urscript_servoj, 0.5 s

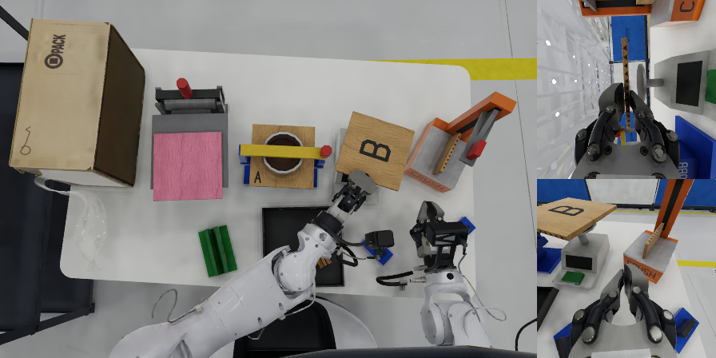R joints -93 -72 86 -89 -73 1 -19, 380 -308 103, 98 4 -20, 4 -100 -1, 0. L joints 42 -89 -16 -56 156 22 -22, 437 -167 146, 76 -65 -7, -6 3 -100, 7. Camera 300 40 983, 17 0 -99, -3 -100 0
servoj([-1.6223, -1.2636, 1.4925, -1.5482, -1.2754, 0.0201, -0.3245]) # right
rq_move(255) # right
servoj([0.7321, -1.5532, -0.2780, -0.9744, 2.7238, 0.3875, -0.3830]) # left
rq_move(239) # left

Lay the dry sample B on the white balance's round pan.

servoj([0.6976, -1.6348, -0.2476, -0.7503, 2.6715, 0.5167, -0.3431]) # left
rq_move(202) # left
